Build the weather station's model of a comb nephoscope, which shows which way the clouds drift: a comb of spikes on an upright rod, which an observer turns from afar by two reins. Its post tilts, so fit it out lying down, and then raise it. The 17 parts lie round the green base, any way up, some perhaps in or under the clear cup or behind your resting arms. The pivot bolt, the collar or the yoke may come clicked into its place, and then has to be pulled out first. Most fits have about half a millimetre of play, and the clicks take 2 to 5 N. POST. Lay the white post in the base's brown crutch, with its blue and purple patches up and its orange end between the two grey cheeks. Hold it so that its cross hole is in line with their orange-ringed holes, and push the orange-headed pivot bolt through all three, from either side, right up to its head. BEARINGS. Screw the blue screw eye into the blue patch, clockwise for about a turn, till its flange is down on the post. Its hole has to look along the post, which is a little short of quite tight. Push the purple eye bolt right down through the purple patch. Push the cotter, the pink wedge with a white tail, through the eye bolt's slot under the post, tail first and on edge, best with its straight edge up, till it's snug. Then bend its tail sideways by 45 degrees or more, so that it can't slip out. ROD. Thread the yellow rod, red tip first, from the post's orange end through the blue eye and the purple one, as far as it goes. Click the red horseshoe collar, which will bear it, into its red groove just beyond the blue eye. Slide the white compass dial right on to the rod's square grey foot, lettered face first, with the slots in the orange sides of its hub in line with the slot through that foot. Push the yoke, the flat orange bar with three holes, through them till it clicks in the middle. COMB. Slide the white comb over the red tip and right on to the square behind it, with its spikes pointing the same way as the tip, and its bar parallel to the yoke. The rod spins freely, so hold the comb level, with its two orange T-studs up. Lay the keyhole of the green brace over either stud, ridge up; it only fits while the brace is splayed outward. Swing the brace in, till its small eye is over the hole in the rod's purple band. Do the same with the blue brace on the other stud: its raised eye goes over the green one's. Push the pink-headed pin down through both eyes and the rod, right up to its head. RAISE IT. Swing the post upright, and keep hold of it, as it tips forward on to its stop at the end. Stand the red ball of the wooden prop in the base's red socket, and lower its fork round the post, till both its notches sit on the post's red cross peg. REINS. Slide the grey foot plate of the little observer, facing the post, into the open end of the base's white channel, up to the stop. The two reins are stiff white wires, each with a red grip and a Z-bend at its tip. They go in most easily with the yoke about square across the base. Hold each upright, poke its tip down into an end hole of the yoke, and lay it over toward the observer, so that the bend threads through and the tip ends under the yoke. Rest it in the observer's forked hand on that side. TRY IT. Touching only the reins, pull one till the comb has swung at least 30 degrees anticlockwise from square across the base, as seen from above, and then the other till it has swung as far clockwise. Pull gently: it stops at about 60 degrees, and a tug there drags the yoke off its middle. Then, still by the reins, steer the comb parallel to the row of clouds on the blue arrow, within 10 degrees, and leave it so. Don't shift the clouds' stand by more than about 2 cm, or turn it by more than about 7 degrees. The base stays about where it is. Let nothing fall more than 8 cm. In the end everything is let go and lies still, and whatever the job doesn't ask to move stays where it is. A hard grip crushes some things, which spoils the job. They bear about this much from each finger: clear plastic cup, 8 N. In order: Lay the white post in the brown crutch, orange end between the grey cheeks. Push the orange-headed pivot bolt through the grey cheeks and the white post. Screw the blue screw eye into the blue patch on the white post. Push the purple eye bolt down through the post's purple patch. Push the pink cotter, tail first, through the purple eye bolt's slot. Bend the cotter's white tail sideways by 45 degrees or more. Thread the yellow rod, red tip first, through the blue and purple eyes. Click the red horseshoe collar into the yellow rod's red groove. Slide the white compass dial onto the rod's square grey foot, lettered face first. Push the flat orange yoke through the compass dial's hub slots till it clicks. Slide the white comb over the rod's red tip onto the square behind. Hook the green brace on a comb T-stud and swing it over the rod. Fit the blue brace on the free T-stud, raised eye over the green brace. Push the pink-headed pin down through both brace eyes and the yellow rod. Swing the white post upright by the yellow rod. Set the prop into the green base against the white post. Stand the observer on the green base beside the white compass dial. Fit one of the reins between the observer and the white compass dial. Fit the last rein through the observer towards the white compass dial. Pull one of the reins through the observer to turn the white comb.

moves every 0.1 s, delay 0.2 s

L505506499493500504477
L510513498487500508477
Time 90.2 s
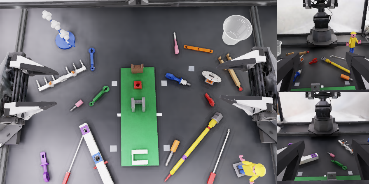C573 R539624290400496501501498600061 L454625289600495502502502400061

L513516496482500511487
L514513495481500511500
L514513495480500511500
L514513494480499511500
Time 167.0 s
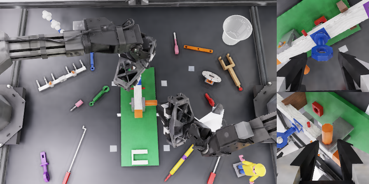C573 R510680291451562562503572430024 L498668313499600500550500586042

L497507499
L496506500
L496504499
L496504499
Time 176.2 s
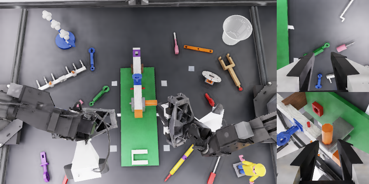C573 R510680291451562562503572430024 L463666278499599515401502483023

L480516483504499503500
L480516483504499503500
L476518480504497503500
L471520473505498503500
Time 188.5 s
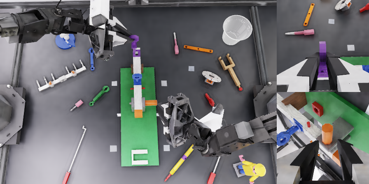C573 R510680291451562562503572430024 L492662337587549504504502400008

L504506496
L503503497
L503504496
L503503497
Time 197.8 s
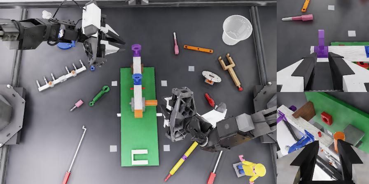C573 R513678297458564564489567427024 L485671337588548504504501400016

R507491526490521509500
R507495525489521509500
R508500526490521508500
R507501525490521509500
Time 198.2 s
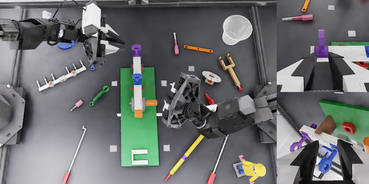C573 R517675307469568566465557425024 L485671337588548504504501400016

R507504525490520509500
R506505525490520509500
R506506525490520509500
R506507525490521508500
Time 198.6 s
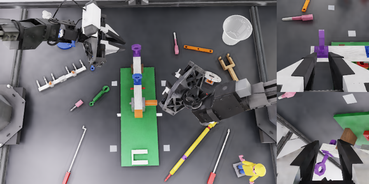C573 R521677316479573565442544431024 L485671337588548504504501400016

R507509525490521508500
R507510525490521508500
R507510525490521508500
R507510525490521508500
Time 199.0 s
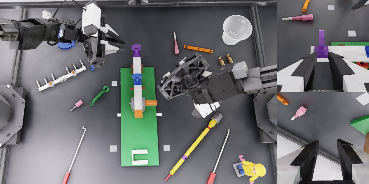C573 R524680325488579560423531444024 L485671337588548504504501400016

R507510525490521508500
R506510525490521508500
R503507516493514506500
R502506514494513506500
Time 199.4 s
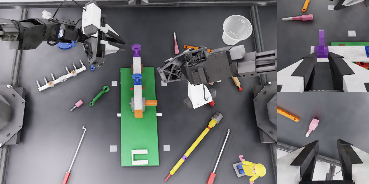C573 R528683334495585553409518462024 L485671337588548504504501400016

R501505513494512506500
R502505515494513506500
R501503512496509504500
R500503509497508504500
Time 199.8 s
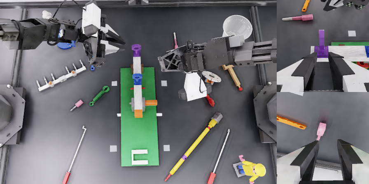C573 R530686339498588547404511475024 L485671337588548504504501400016

R500503507497508504500
R500503508496508504500
R500503509496508504500
R500503509497508504500
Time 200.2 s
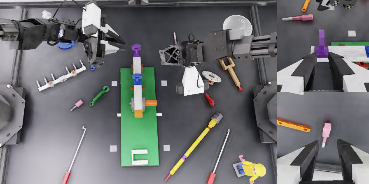C573 R532687342499590543402507483024 L485671337588548504504501400016

R499502509497507503500
R499501507498506503500
R498500504499504502500
R498500502
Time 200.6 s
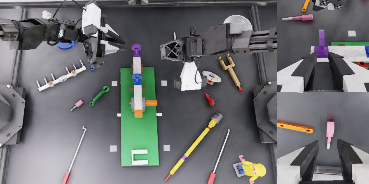C573 R533688345500591541401505490024 L485671337588548504504501400016

R497500501
R498500501
R497500501
R498500501
hold
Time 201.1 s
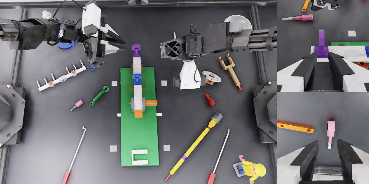C573 R533688345500592540400504492024 L485671337588548504504501400016

hold
hold
hold
R498509505499500501500
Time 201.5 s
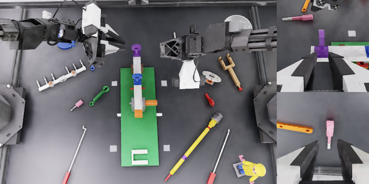C573 R532689345500592540400503493024 L485671337588548504504501400016

R497519508
R498522510
R498520510
R499515507
R499512505
